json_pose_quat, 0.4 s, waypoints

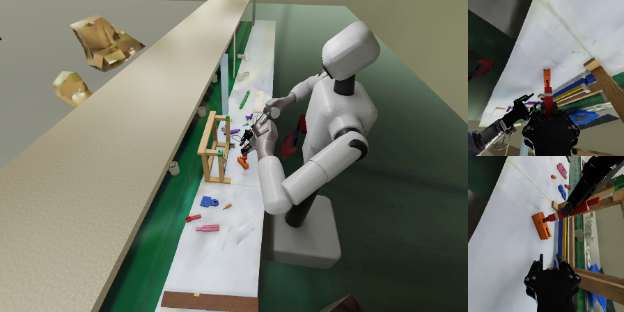R 381 -122 58, 53 58 -61, 68 13 72, 32. L 361 -10 117, 32 -38 -87, 76 65 0, 22. Camera 303 798 906, 10 -70 -71, -99 -15 0
{"right": {"position": [0.381, -0.122, 0.058], "rotation": [0.067, 0.498, 0.747, 0.435], "gripper": 0.032}, "left": {"position": [0.361, -0.010, 0.117], "rotation": [0.234, 0.407, 0.876, -0.107], "gripper": 0.022}}

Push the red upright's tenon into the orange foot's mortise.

{"right": {"position": [0.381, -0.122, 0.059], "rotation": [0.068, 0.498, 0.747, 0.435], "gripper": 0.033}, "left": {"position": [0.360, -0.011, 0.112], "rotation": [0.233, 0.405, 0.877, -0.109], "gripper": 0.000}}
